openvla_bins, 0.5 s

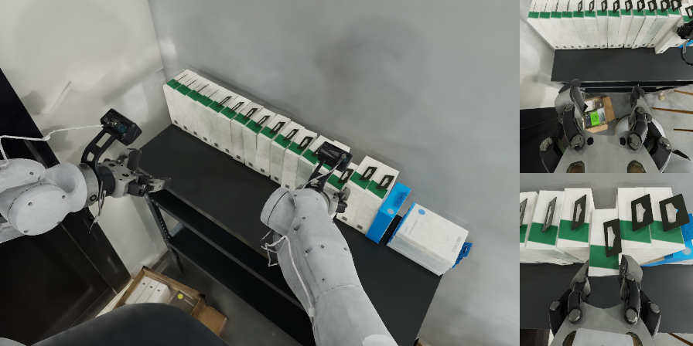R 178 45 837, 48 -16 86, 81 46 -37, 48. L -223 -3 718, 49 -16 86, 80 47 -37, 80. Camera 812, 0 -62 -78

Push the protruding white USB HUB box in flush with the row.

103 160 136 128 118 115 107 128 128 128 128 128 128 170
